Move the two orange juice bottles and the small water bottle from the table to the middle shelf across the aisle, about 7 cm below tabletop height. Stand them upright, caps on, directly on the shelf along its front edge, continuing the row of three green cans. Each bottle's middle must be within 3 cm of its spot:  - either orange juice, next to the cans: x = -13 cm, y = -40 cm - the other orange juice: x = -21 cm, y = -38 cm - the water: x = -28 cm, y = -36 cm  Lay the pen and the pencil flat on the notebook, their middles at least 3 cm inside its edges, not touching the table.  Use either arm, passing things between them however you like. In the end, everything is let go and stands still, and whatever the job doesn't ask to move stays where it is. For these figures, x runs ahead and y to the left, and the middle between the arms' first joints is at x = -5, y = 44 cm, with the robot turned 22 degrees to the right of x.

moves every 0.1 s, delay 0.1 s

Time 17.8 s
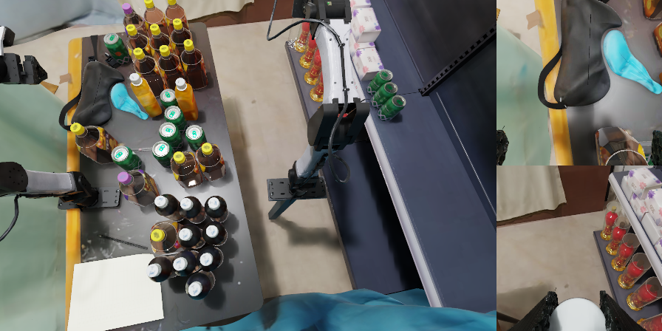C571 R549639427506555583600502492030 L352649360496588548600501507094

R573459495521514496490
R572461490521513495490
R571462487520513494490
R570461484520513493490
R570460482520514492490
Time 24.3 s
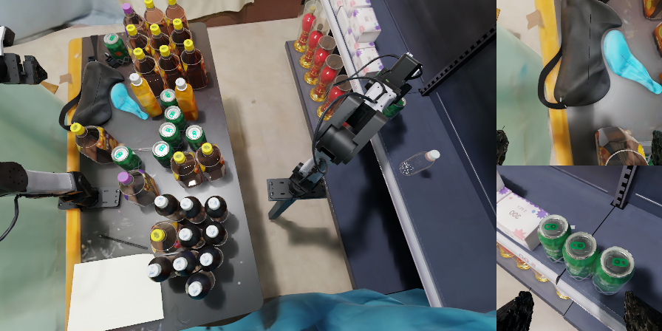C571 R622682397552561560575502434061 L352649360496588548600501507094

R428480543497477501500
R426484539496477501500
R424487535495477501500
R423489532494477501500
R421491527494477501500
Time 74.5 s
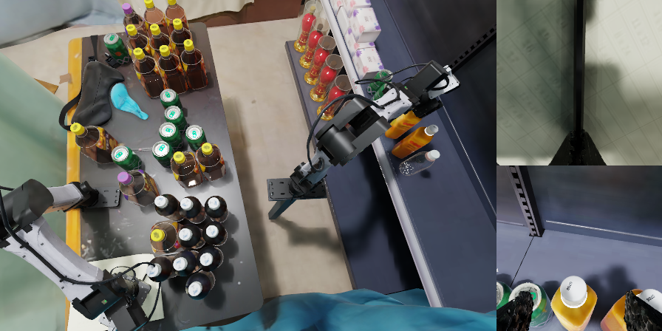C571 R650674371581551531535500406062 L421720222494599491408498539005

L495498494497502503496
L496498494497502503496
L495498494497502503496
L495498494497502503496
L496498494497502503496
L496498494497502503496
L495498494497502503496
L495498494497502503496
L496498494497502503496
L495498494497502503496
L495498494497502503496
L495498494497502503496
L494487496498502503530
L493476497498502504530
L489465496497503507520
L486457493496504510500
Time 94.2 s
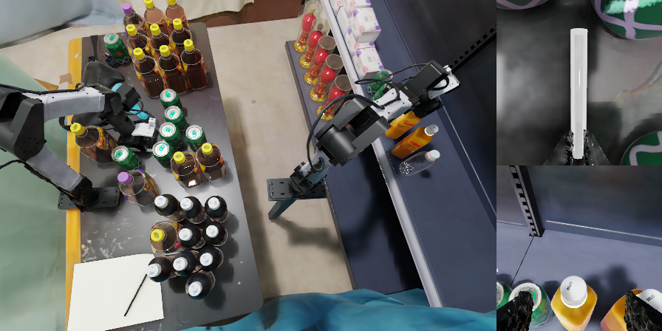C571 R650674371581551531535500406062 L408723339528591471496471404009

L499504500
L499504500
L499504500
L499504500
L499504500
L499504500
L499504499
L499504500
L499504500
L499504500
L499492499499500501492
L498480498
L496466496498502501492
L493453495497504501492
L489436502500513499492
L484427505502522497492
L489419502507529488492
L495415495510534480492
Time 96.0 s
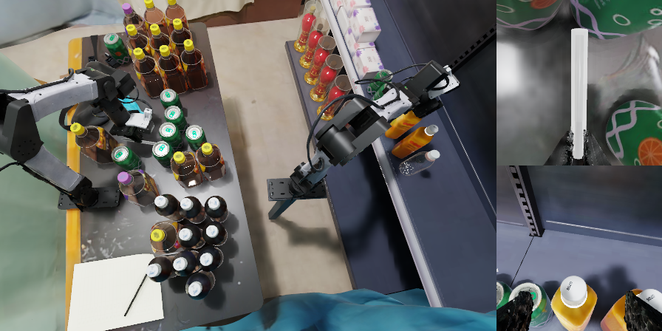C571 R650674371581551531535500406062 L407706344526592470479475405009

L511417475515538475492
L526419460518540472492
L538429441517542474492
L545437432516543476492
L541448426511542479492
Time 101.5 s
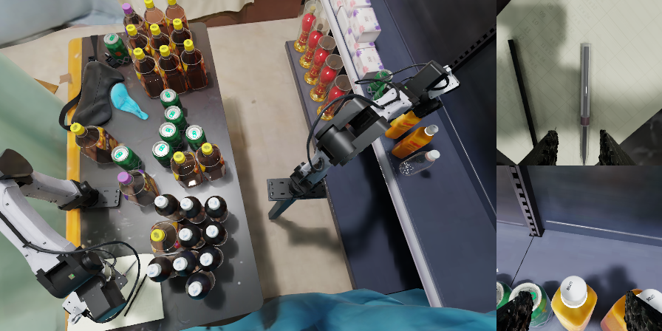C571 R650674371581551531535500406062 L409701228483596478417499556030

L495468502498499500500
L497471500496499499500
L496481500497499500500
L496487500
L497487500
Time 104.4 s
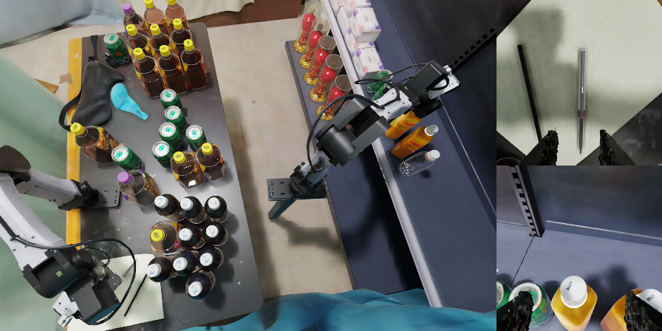C571 R650674371581551531535500406062 L408696228483596476417500556030

done
